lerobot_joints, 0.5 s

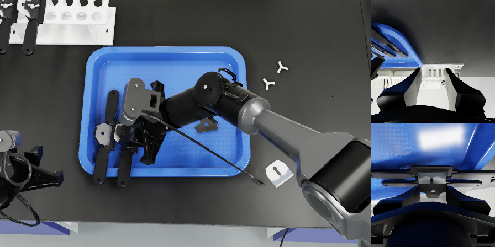R joints 42 121 -79 64 42 -85, 279 111 56, -3 73 -68, -99 8 13, 42. L joints -11 46 -22 7 31 -13, 217 280 117, 72 -8 -69, 10 100 -2, 38. Camera -3 0 846, 35 0 -94, 1 -100 0
{"right_j1.pos": 41.8, "right_j2.pos": 120.7, "right_j3.pos": -79.2, "right_j4.pos": 64.1, "right_j5.pos": 41.9, "right_j6.pos": -85.5, "right_grip.pos": 50, "left_j1.pos": -11.2, "left_j2.pos": 46.4, "left_j3.pos": -22.2, "left_j4.pos": 7.4, "left_j5.pos": 31.0, "left_j6.pos": -12.6, "left_grip.pos": 45}

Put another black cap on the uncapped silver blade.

{"right_j1.pos": 42.3, "right_j2.pos": 121.8, "right_j3.pos": -79.1, "right_j4.pos": 64.2, "right_j5.pos": 40.9, "right_j6.pos": -85.5, "right_grip.pos": 44, "left_j1.pos": -11.2, "left_j2.pos": 46.4, "left_j3.pos": -22.2, "left_j4.pos": 7.4, "left_j5.pos": 31.0, "left_j6.pos": -12.6, "left_grip.pos": 45}
